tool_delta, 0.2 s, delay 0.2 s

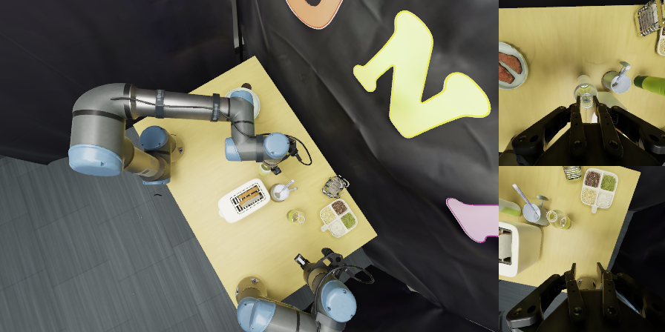R 207 863 -237, -1 100 1, 72 1 -70, 45. L 80 931 158, 0 100 0, 52 0 -86, 27. Camera 1158, 0 99 15, 100 0 0

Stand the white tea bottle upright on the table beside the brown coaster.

R500500500500500500499 L500500515500500500502
